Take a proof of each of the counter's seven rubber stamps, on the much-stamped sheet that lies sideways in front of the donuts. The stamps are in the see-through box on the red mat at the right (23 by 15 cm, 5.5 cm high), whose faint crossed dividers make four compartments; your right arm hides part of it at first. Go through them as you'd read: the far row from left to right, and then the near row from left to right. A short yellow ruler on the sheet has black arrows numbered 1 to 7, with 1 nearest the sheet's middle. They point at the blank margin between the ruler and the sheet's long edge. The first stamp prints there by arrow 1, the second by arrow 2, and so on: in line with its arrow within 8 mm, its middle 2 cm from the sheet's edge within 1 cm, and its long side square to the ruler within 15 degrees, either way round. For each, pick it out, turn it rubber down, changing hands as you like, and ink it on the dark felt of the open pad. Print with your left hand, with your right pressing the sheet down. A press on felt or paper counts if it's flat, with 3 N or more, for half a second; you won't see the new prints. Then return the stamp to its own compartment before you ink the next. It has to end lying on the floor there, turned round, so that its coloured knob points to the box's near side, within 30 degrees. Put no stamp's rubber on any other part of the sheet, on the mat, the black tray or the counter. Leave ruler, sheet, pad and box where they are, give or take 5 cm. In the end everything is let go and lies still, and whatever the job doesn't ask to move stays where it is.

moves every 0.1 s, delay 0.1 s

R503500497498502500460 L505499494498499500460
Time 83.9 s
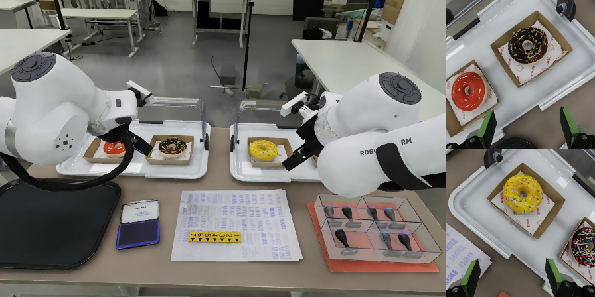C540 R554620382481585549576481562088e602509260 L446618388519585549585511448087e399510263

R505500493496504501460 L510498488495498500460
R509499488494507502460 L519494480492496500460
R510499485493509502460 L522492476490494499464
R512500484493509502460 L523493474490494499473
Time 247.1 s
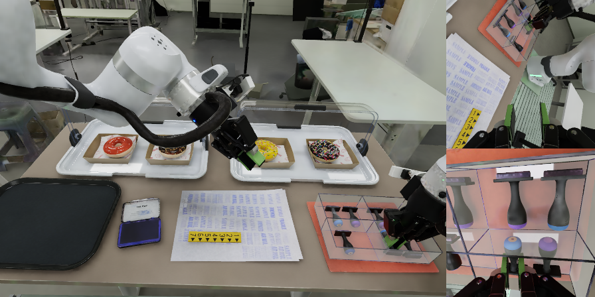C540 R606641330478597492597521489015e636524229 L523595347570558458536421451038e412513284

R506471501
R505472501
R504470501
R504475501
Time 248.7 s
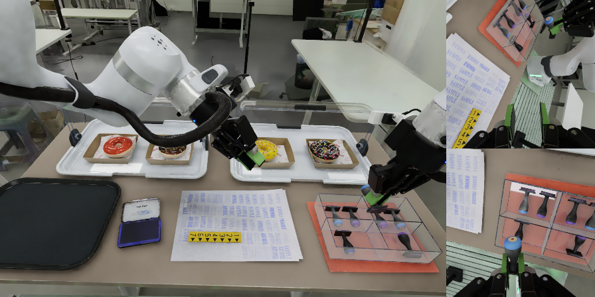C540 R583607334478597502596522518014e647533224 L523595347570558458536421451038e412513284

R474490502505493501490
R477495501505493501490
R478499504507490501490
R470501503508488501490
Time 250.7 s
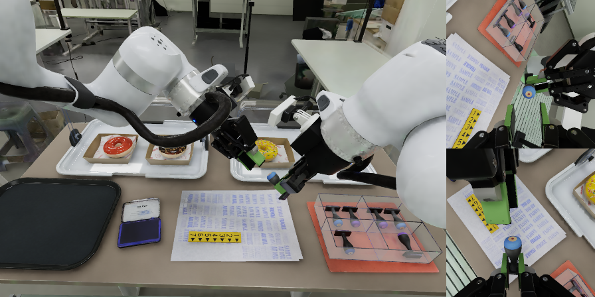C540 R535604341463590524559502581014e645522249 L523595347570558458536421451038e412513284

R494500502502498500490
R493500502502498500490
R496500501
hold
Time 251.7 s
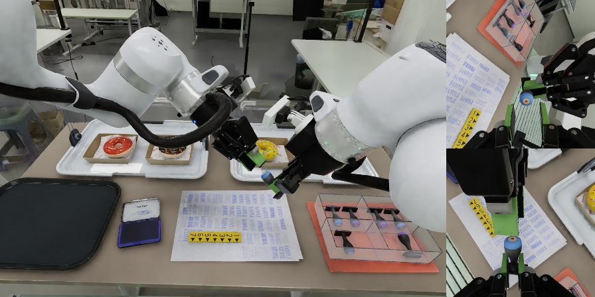C540 R532605341462589525556500583014e644521251 L523596347569558457536420451038e413513284

L518514491
L514511492
L508507495
L502502500
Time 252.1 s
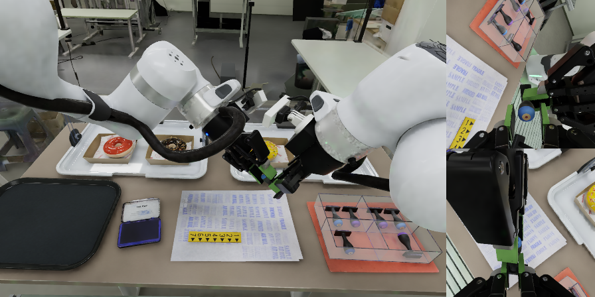C540 R532604341462589525556500583014e644521251 L529601343569558456536420451038e415514287

hold
hold
hold
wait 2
L500500500499500500462
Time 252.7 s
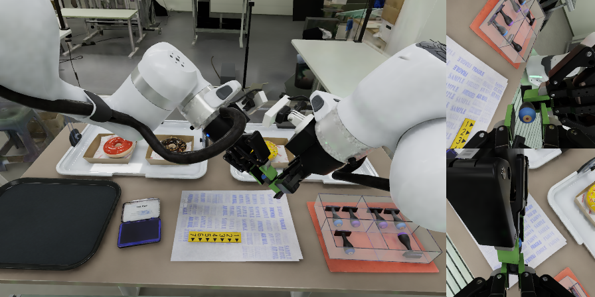C540 R532604341462589525556500583014e644521251 L529601343569557456536420451038e415514287

L500500500499500500462
L500500500500500500466
L500499500500500500475
R500498499500500500514 L499499500500500500477
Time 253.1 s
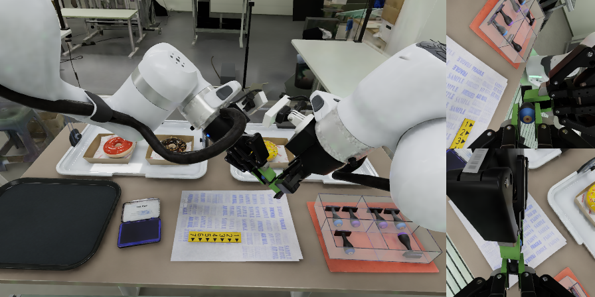C540 R532604341462589525556500583014e644521251 L529601343569557456535420452023e415514287

R501497499500500500510 L499500500500500500477
R505489497500500500510 L499500500500500500477
R508481495
R509484496498504500500 L494502499500499502490
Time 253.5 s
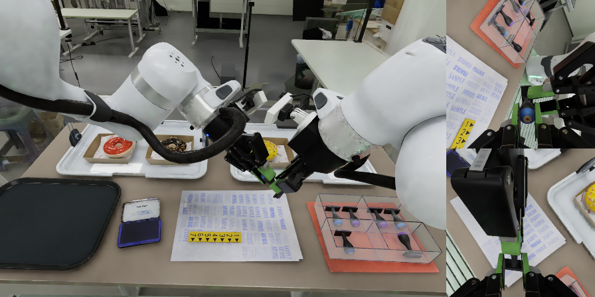C540 R533602340462589525556500583025e646522250 L529601343569557456535420452023e415514287

R507494499495507501500 L488504499501497505490
R501509505493511501500 L476509498502494509490
R498515508492513502500 L469511497502491512490
R497513508495509501500 L474510498502493509490
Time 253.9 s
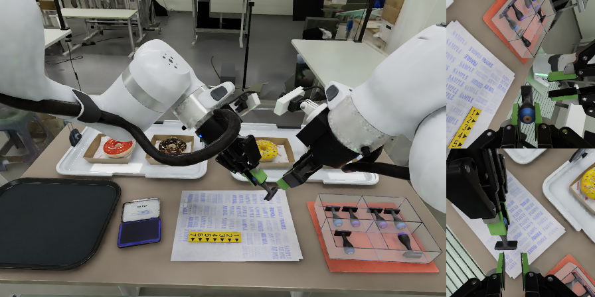C540 R536601340463590523566508575024e647523247 L523604343566564461546424453023e413513282

R498511507495509501500 L475509498502494509490
R500512507493512502500 L472512499502492511490
R499513507494510501500 L472511499502493511490
R497513508494510502500 L471509497502492510490
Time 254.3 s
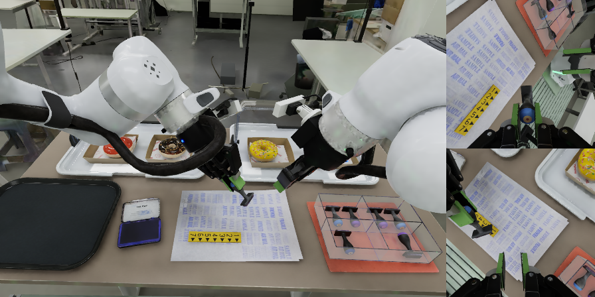C540 R536606343465591520576515563024e641519250 L511608342560574469561433457023e408511274

R498514508493513502500 L470512499502491512490
R499513508494511501500 L472511499503493511490
R498514508494510501500 L473509497502493511490
R498513508493512502500 L470511499502491512490
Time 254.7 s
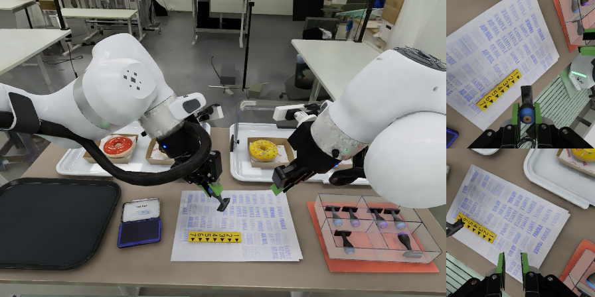C540 R536612345466593517585522547024e636516253 L500612342551583478574445463023e405510265

R498513508494510502500 L471512499502493510490
R497513507494510502500 L472510498502493510490
R497514507493512502500 L470511499502491512490
R499513508494510501500 L472510499503492511490
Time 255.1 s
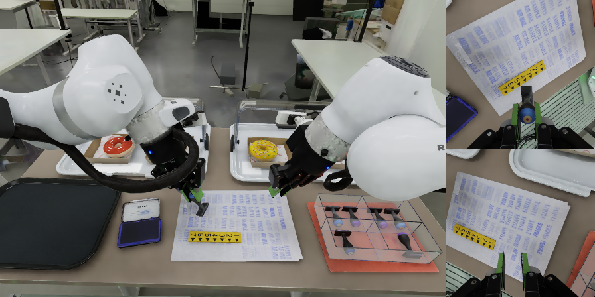C540 R536617348466593514591529530024e630514257 L488616341540591485586458471023e402510258

R497513508494510501500 L473509497503493511490
R497514508493512502500 L469512499502492512490
R498514507494510502500 L471511501502493511490
R498514508494511502500 L472509499502493510490
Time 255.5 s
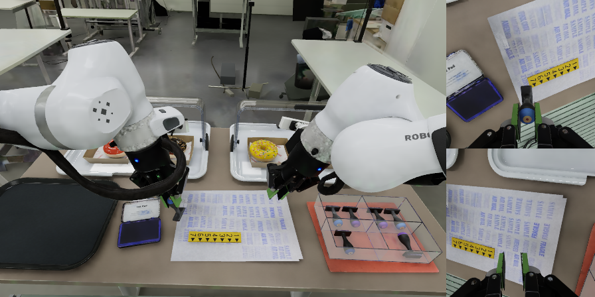C540 R536623350466594510594532512024e625512262 L475621341526596492594473480023e402511252

R498514508493513502500 L469510498503491512490
R498513508494510501500 L471510498502492511490
R497514508494510501500 L473510498502493510490
R497514508493512502500 L474509499502493510490
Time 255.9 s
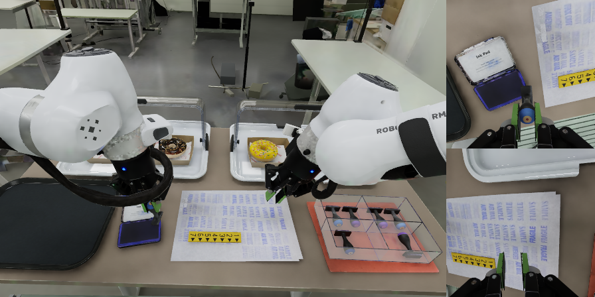C540 R536629353466594507594535493024e619511267 L464625340512599497599488491023e402512246

R499514508494510502500 L476508499502494509490
R497514508494510502500 L486508499501496506490
R497513508494511502500 L492510500501498504490
R499513508495510501500 L494511502501499503490
